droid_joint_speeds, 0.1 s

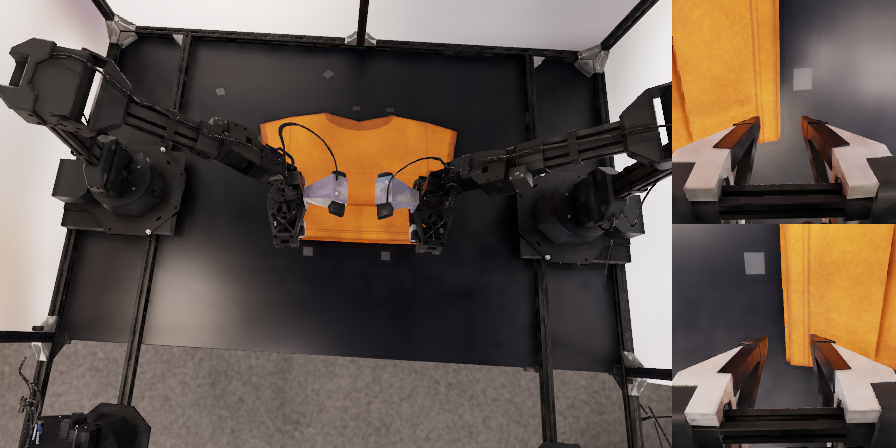R joints 2 2 39 19 41 -11, -59 -137 55, -23 14 -96, 97 1 -23, 32. L joints -3 8 32 -21 43 10, -67 106 53, -25 -12 -96, -97 -1 25, 32. Camera -283 21 928, 26 1 -97, 6 -100 1

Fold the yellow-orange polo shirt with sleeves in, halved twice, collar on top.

[0.00, -0.01, 0.02, 0.01, -0.02, -0.01, 0.46, -0.01, -0.01, 0.00, 0.00, 0.00, -0.01, 0.45]
